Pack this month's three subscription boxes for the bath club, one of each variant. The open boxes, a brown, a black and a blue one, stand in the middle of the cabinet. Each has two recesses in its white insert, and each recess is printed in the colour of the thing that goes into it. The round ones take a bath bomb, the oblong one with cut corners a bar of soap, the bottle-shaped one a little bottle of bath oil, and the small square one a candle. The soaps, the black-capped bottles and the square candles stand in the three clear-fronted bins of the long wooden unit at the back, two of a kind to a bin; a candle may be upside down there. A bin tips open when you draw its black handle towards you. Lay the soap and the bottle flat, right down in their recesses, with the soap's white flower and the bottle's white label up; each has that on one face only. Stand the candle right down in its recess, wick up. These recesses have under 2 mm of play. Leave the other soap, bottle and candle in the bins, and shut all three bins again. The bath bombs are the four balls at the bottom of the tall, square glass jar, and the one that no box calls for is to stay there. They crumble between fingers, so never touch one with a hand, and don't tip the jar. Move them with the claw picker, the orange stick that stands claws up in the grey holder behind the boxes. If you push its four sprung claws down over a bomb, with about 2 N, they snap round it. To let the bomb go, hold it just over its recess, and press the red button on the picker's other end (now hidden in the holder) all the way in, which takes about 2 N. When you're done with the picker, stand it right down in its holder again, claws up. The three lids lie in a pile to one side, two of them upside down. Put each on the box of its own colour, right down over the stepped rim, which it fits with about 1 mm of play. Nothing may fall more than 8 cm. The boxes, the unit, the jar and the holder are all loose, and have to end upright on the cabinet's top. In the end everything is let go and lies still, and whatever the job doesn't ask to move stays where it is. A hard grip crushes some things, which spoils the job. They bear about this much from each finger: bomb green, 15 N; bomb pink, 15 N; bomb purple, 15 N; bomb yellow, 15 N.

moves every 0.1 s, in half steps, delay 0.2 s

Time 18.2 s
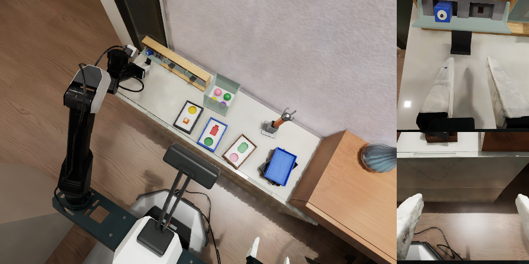C575 R560683202544557570584502446101 L437709386543561567585497448035

L494502506
hold
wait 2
L510514513
L520528525
L527536533
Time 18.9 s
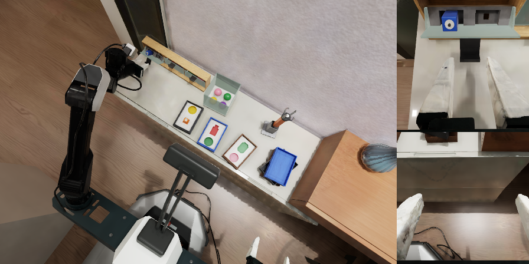C575 R560683202544557570584502446101 L436709389546558568583500444035

L531536535
L530504533
L526476531
L522472529
L522478529
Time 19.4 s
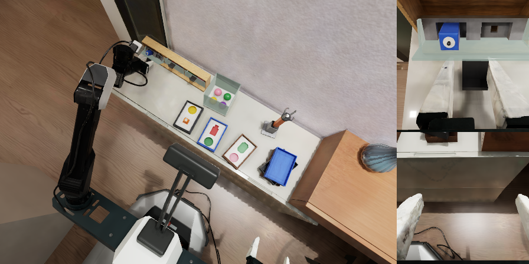C575 R560683202544557570584502446101 L441714396545559567583499445035

L519488524
L516496518
L511500510
L505502504
L503502501
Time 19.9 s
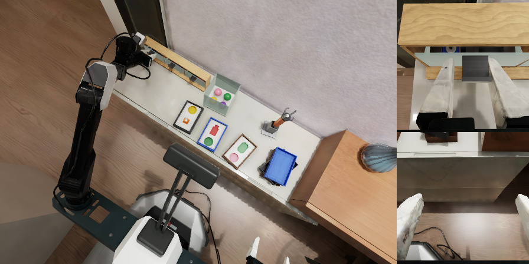C575 R560683202544557570584502446101 L444709402545558568583500445035

hold
hold
L504500500
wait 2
L491484485
L480468470
L489450451497500502500
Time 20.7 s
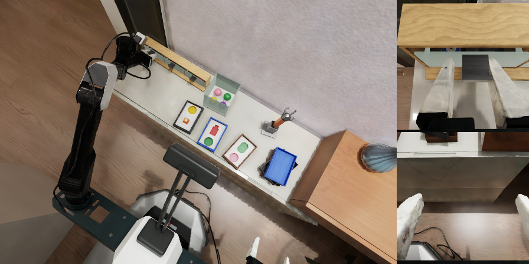C575 R560683202544557570584502446101 L444710402545558568583500445035

L503432444496500505500
L547430443489502509472
L585432443482502513472
L605464445480504513484
L599492451480504510500
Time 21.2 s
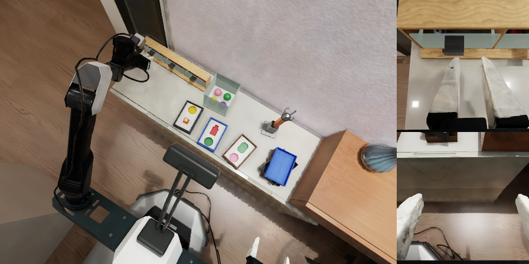C575 R560683202544557570584502446101 L447700390541566563584501446016

L569512463485504507500
L546522472487502506500
L525518483491500505500
L517508490
L506504494
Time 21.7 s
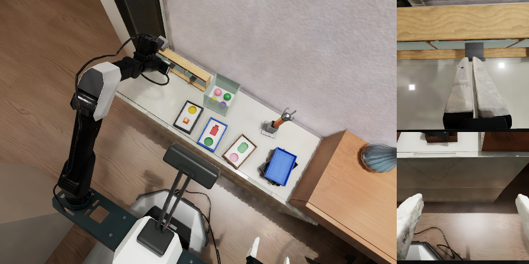C575 R560683202544557570584502446101 L465699381537576554582500443005

L502502496
hold
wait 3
L504514507
L510528517
L506538510498498501500
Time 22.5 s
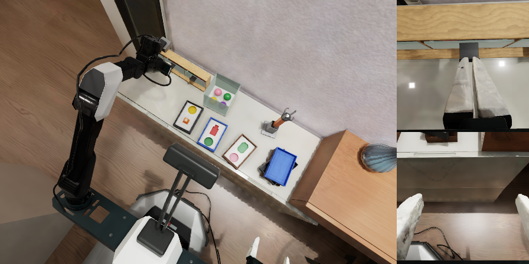C575 R560683202544557570584502446101 L467699380536576553583500444005

L500542500
L490530483
L479526469
L474530465
L476534468
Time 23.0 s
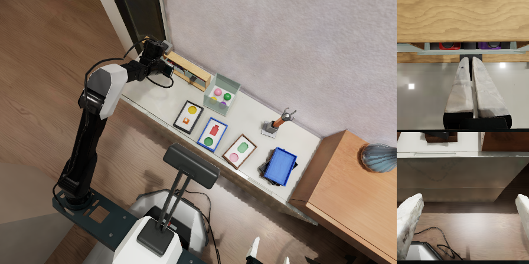C575 R560683202544557570584502446101 L467706381536576554583501444005

L484530477
L490528483
L489496486
L484472482501500497500
L477462493507500493525
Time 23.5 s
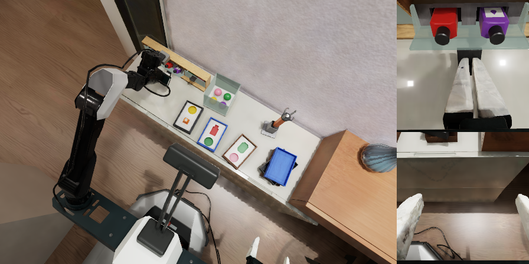C575 R560683202544557570584502446101 L464713375535577554583501444005

L475458513518500487525
L480472524519500489514
L484488524514500492500
L491498520509500495500
L493500516507500496500
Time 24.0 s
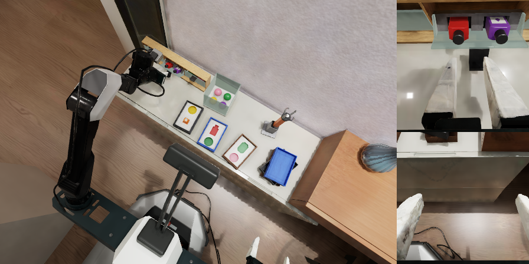C575 R560683202544557570584502446101 L460706376541568560583500444029

L497504507
hold
hold
hold
L500506512
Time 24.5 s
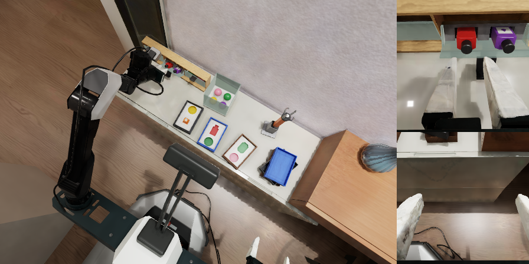C575 R560683202544557570584502446101 L460705379543565563583500444029

L502510522501498502500
L507516524
L514518519
L513516513
L509512511
L506506506499500498477
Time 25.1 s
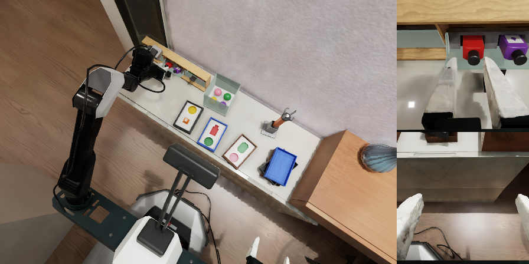C575 R560683202544557570584502446101 L460708383542565564583501445029

L504502502499500498477
L502500499500500500488
L502500499500502500494
L502500499500502500494
L502500499500500500494
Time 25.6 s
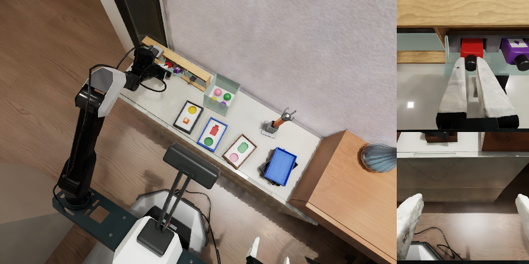C575 R560683202544557570584502446101 L461709385542565564584501445013

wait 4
R503480520502492499460 L494486490
R503460540505484497460 L486472481
R508436575507472493460 L477454470
R512424596508464490472 L474442465
R511426615508462490484 L495438447485496498490
R507434622511458491495 L518442433468490494490
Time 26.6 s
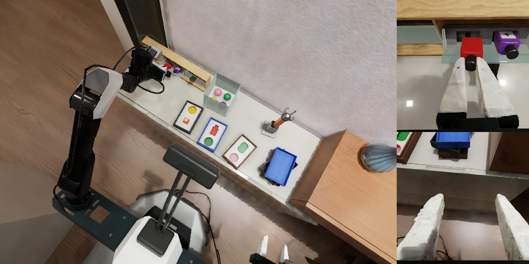C575 R561674211537552577590500457051 L459705380542565563583500444013

R518454622508466486500 L549460416449486489490
R503466632510460489500 L574478403436484487490
R478484640510454494500 L586490396429482487490
R481498638510458489500 L588492395426482486490
R463520635511456491500 L587496393425484485490
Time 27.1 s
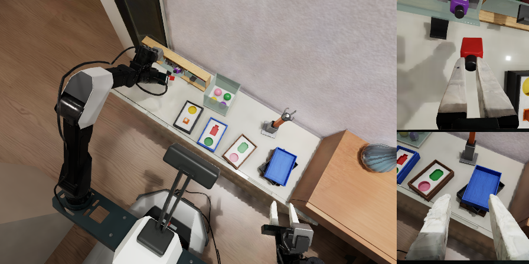C575 R562660241512541591599492491041 L467697360541584537589474462013

R458536631510458489500 L585498394426484486490
R438556617508458490500 L584498395424484488490
R430564608511460491500 L584498395424484488490
R417576590511460491500 L584500395424482488490
R410584579509462492500 L584500395426482486490
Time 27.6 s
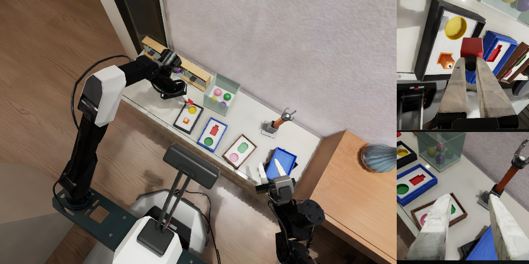C575 R553665272483531594595479524041 L488695333550586485587451505013

R400592559509464495500 L577502399430484489490
R395592547510466494500 L571502405435486490490
R397590530509468495500 L552504428451490492490
R401582518507470496500 L536504448466494495490
R428560516503482498500 L521502469479494496490
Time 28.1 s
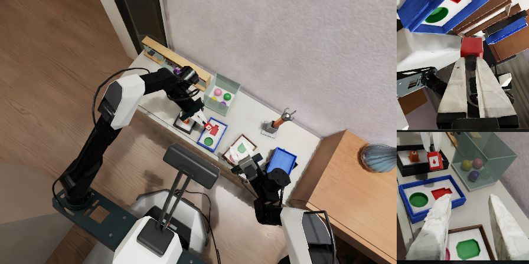C575 R531684288457524587581468549041 L507694309563559449578459548013

R450540521502492499500 L515500479486496497490
R471516522 L507500489492498498490
R484506519 L502498496
R492502510
R495502503
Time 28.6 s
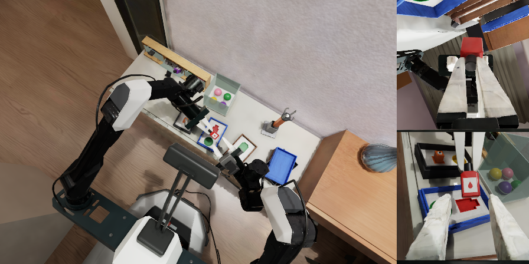C575 R518694292448522582575465556041 L511695302566549443575465557013

hold
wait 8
R499508510499492498500
R497516518499484494500
R493514527500490496500
R488510531
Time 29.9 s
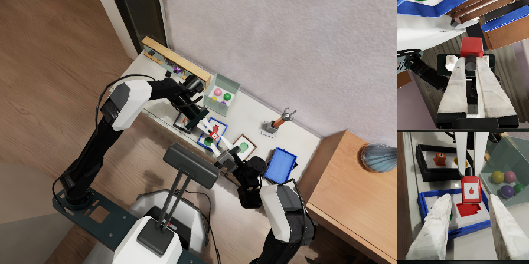C575 R515695294444522580572464560041 L511695302566548442575466557013

R484508524
R487506517
R494502509500498500473
R498500504500500500473
R500500500500500500485
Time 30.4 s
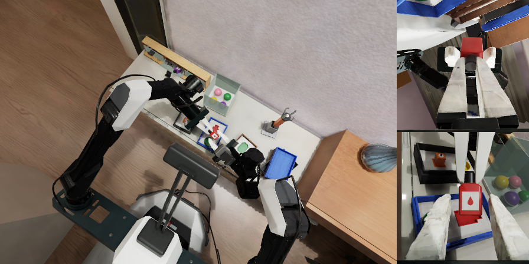C575 R513698299443524579570463562035 L511695302566548442575466557013

R500498500501500502492
R500498500501500502492
R499500498500500500492
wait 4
L500500500500500500517
L500500500500500500517
L500500500500500500513
hold
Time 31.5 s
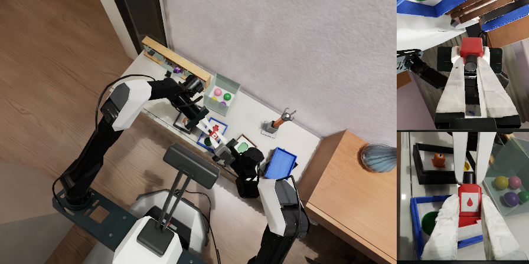C575 R513697300443523579570463562023 L511695302566548442575466557021

hold
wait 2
L481484519
L464468536
R502504503493512504490 L445472564521502504508
R503506505488524507490 L436484579538504505508
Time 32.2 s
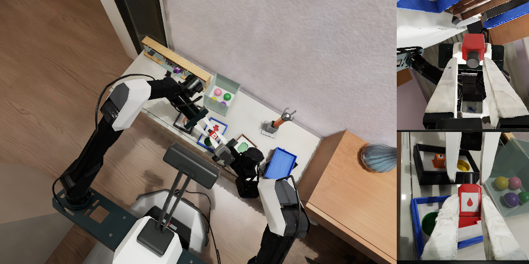C575 R513697300443523579570463562023 L509693302565547441575466556028

R498510508480542513490 L435506589559510508500
R496514512472558515490 L433524594574514514500
R489514513468562517490 L435528593578516513500
R488510514469560519490 L435526593580516512500
R490508518471562518490 L432526593578516513500
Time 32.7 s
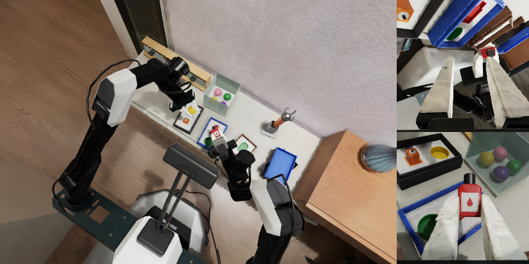C575 R516700303473535590591479535023 L494694322557574463582451528035

R492508517471562518490 L433526590578516513500
R490508518471560518490 L432526588578516513500
R491508520470560516490 L431528587578516513500
R493508519473554514490 L430528585577514514500
R493510519478548514490 L430530580574514514500
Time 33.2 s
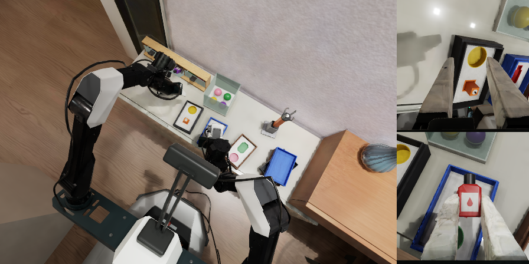C575 R517704306517559579598497481023 L480701346548587515587456478035

R497526514486528508490 L433532574567512513500
R497540511494510501490 L435536570564510513500
R500540500 L450530556548508510500
R498532497 L459536537531506509500
R503520498 L475522525522504505500
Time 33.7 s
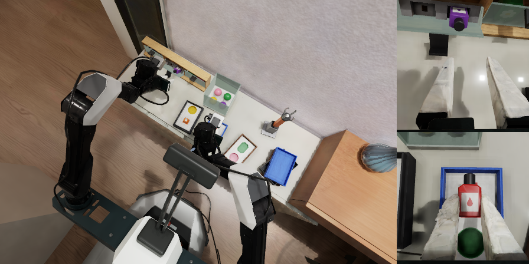C575 R515708309532570564589501455023 L466705366546566559584487448035

R504514500 L483514518516504504500
R504510500 L490512506507502503500
R502508499 L492510502
R502506499 L496506500
R502504499 L498504501
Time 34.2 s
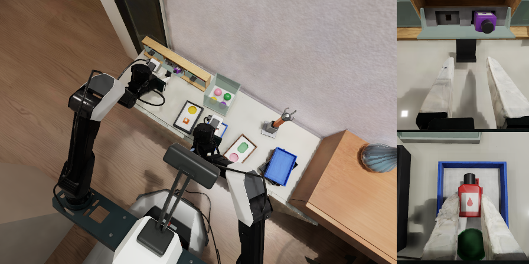C575 R516711309533570564589501454023 L462709371546558567583499444035

R502504499 L498504501
R502504499 L498504501
L497504499
L497504499
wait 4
R503502498 L508510516
R506502494502500499490 L515520533501498502500
R506508494 L522528540
R502514496 L528528539
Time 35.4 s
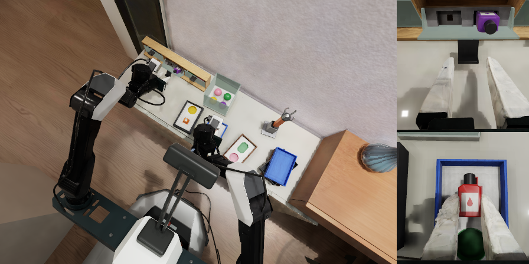C575 R516713308533570563589500454023 L462710373546558567583499444035

R502516499 L526500535500500500500
R500516500 L525472529
R500518500 L524468528
R500518500 L525472529
R499510498 L520482525
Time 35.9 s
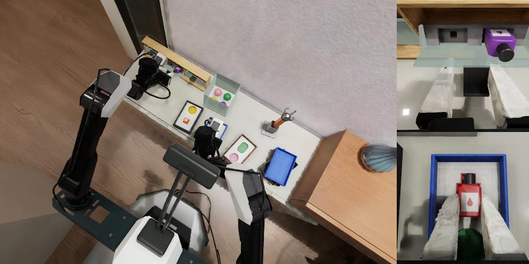C575 R516715308533569564588501453023 L466713381544560567584500445035

R497496499 L517488520
R497494499 L508498509
R499496498 L505498504
L504498502
L505496501
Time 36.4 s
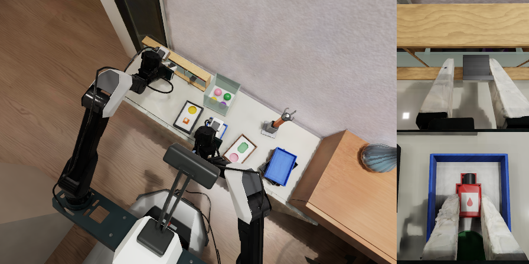C575 R517716308533569564588501453023 L469710386545559567583500445035

L504496502
L504496502
L504496502
L503496501
L503498501
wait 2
R500500500499500498514 L491482485
R500500500499500498512 L480466470502502499500
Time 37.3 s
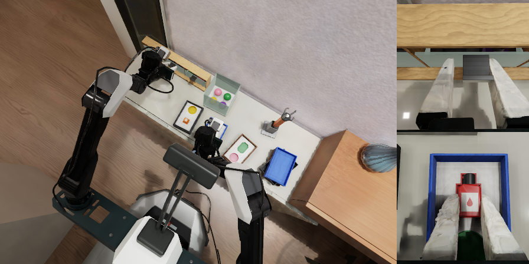C575 R517716308533569564588501453023 L469710386544559568584500445035

R502484503502500499508 L486450450497502502500
R500468507 L501440441491500505500
R499448503 L546440437483500510471
R496432500 L585444439478500514471
R495432499 L601472443480502513484
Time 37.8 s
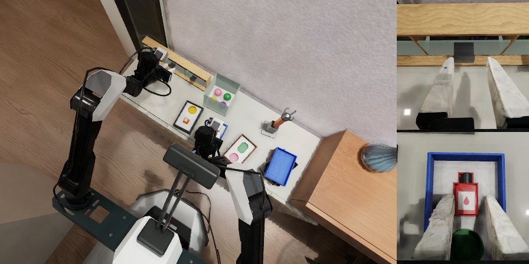C575 R517715307534570563589498454034 L469701377543562566584500445029

R493442497 L594504447478504511500
R495460496 L567526459480502510500
R496470498 L544534468485502509500
R498482501 L522522479490500506500
R499488503 L513514487493500504500
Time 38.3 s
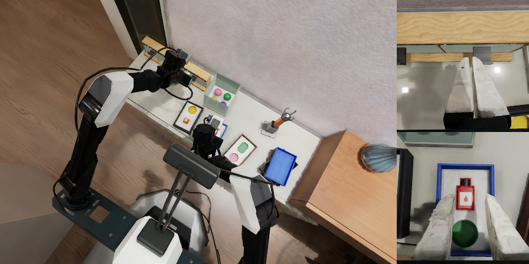C575 R516703306534570563589498454034 L489697366537574556583500445005

R499492503 L505510492
R500492504 L497510495
R500492504 L494508494
R500492504 L492506495
R499494503 L492508495
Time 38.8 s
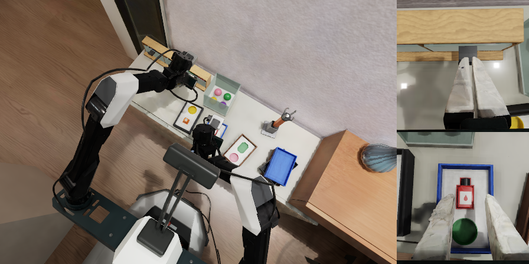C575 R516703305534570563589498454034 L492698364536576554583500444005

R499496503 L492508495
L495504499
L495504499
hold
hold
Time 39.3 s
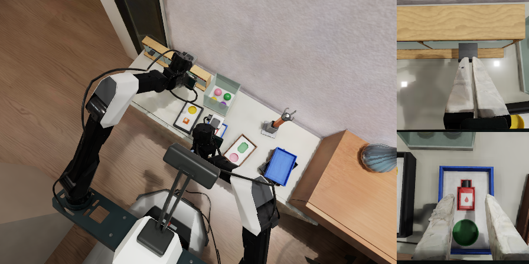C575 R516702306534569564589499454034 L492699364535577553583500444005

hold
hold
L505512511
L508526521
L507536515
L498544504
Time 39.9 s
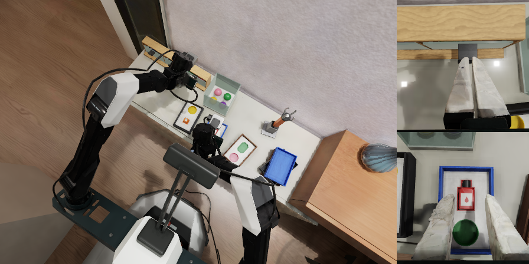C575 R516702306534569564589499454034 L492700365536577553583500444005

L490532483
L480528468500500500500
L477532462
L480534468
L485532479
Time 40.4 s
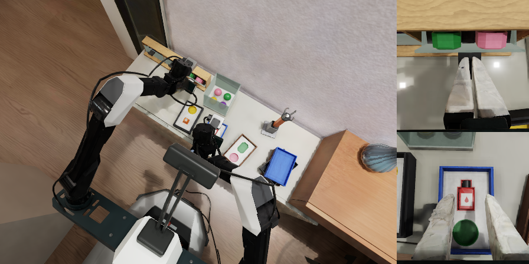C575 R516702306534569564589499454034 L491708363536576554583500445005

L489528486
L488496488
L484474482
L479460501498500501536
L482452528500500500536
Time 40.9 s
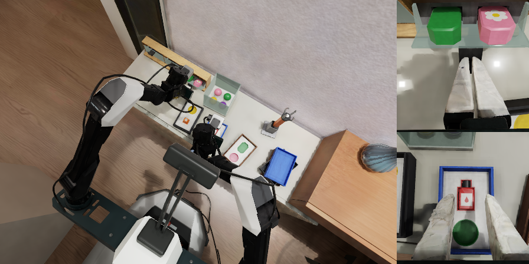C575 R516702306534569564589499454034 L487712359536577554583500445005

L491466538502500499523
L493482539503500501505
L500494526
L501500521
L499504510
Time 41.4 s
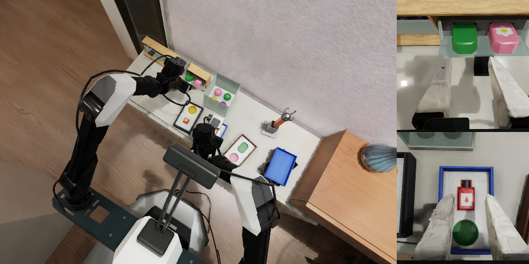C575 R516702306534569564589499454034 L485704363536577553584500445040

L499502505
hold
hold
L505510509502500499500
L509520515503500498500
L510526517
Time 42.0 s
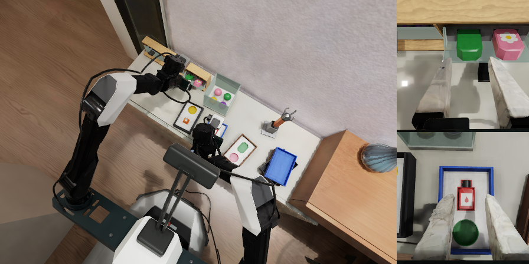C575 R516702306534569564589499454034 L485704365535577553584500445040

L509528515
L508520514
L505514511
L501506506500502500480
L502502503500502500480
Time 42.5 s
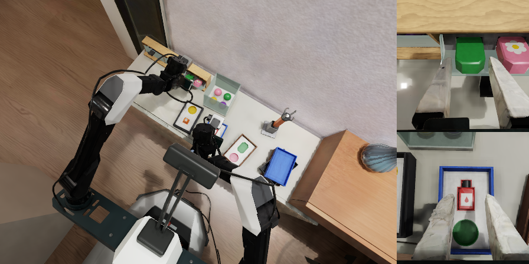C575 R516702306534569564589499454034 L487710368536576554584500445040

L501500502500500500488
L501500502500500500491
L501500502500500500491
L501500502500500500491
hold
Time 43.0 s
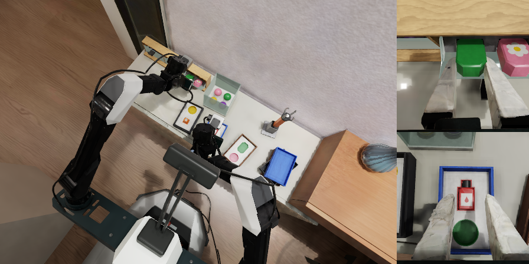C575 R516702306534569564589499454034 L487710369536576554583500445029

hold
hold
hold
R511478498503506517512 L495486491
R521456496507512535512 L490474480502500499490
R543410497513524560507 L481454469
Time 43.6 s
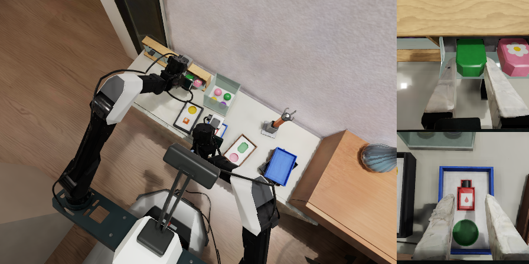C575 R516702306533570563588501453036 L487710369536576554583500445029

R557380493517532578500 L475440463
R570386492518534583500 L489432443492494491490
R571406490519534585500 L505432424483486480490
R568488489518534583500 L534448398470478462490
R566560485517534581500 L551462380460470450490
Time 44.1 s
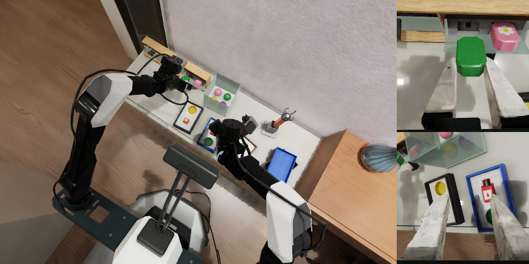C575 R523680304501572569556557440045 L483700360537577552586494449029

R565608479510532574500 L559474370456470447490
R560614475505530570500 L557476371457470449490
R542586496505520546500 L571486382458466446490
R525568510502512522500 L583498391454466444490
R506538517501506509500 L605514415453466442490
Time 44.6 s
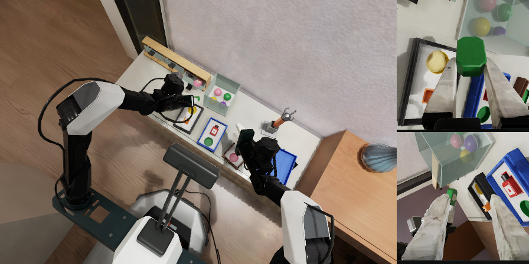C575 R536692303476553581489582444045 L496693333556573540582444488029

R495522515 L619530434451468443490
R495508510 L616538448456468447490
R499502505 L607534453458470451490
L581524464471478464490
L557516475481484476490
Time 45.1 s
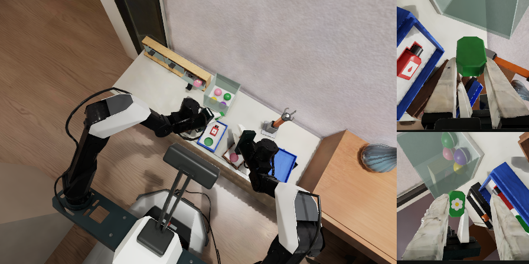C575 R537699305476551582481581444045 L521697317576555535541418540029

L536508485488490484490
L525498492492494486490
L512496497496496493490
L506494499
L503494498
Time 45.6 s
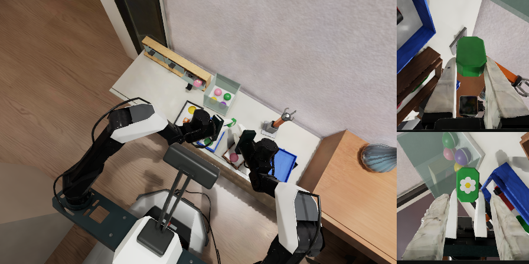C575 R537699305476551583481581445045 L532701313580547537522419555029

L501494497
L501496497
L501496497
L500494500
hold
hold
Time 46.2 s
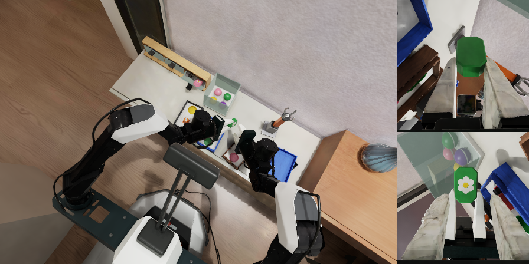C575 R537699305476551583481581444045 L533701312581546537521419555029

hold
R497504514
R493510527500502500500
R490516534
R487520532
R490516525
R493512519
R496506509498500501475
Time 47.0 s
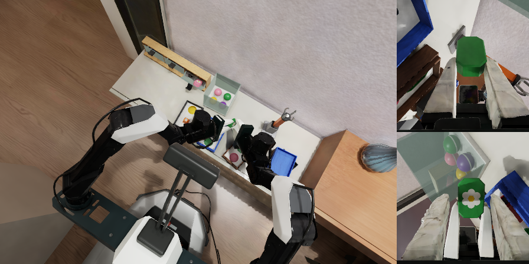C575 R536702312476551583480581445045 L533701312581546537521419555030

R497502502498500501475
R497500499500500500486
R498498501500500500492
R497500499500500500492
R497498499500500500492
